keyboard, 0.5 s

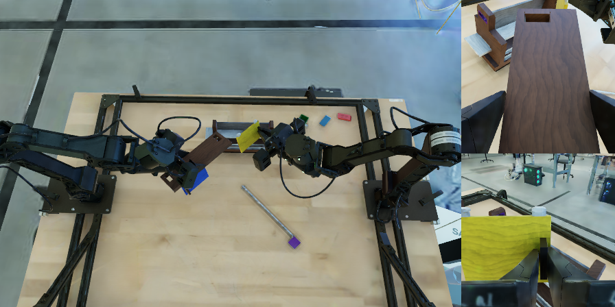R 94 874 471, -63 32 71, 74 -1 67, 6. L -108 846 365, 68 66 31, 64 -34 -69, 70. Camera 1023, 0 91 42, 100 0 0

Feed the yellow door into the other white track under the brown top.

R> a4 f1 s5 x6 L> x14
